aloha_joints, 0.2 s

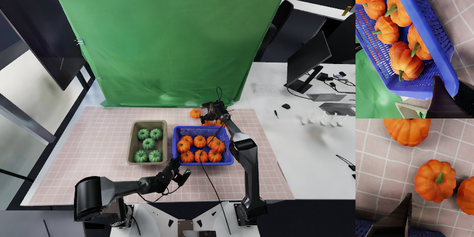R joints 14 132 -122 -6 68 1, 526 -186 88, 30 -3 -95, 25 -96 11, 94. L joints -68 83 -36 73 32 1, 225 43 92, 66 -28 -70, -52 50 -69, 18. Camera -68 57 852, 62 -3 -78, -1 -100 3
[-1.185, 1.455, -0.631, 1.269, 0.556, 0.013, 0.18, 0.239, 2.302, -2.134, -0.105, 1.180, 0.012, 0.95]

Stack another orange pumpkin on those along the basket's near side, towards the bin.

[-1.185, 1.455, -0.631, 1.269, 0.556, 0.013, 0.13, 0.222, 2.338, -2.178, -0.067, 1.177, -0.036, 0.96]
